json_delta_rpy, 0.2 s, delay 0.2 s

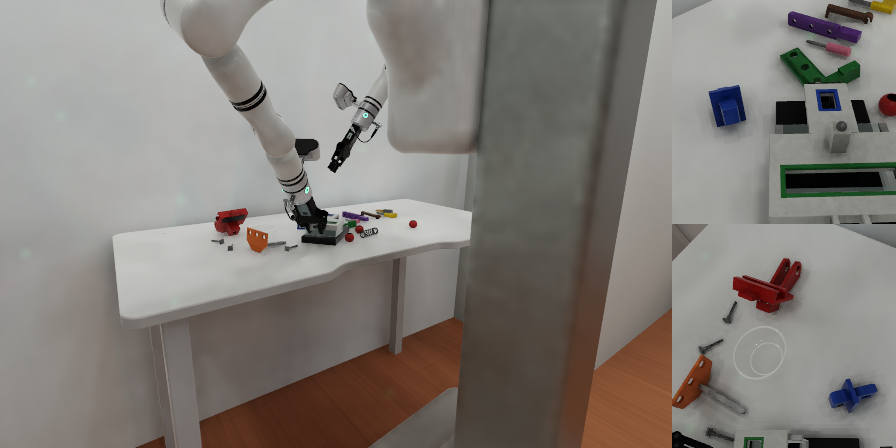R 405 -33 189, 17 52 -84, 63 -71 -31, 22. L 285 112 51, 42 -55 -72, -80 -60 0, 24. Camera -428 576 273, 78 -58 -24, -60 -80 0

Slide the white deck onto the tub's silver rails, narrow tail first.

{"right": {"grip": 0.37}, "left": {"position": {"x": 1.7, "y": -3.2, "z": 0.6}, "grip": 0.17}}
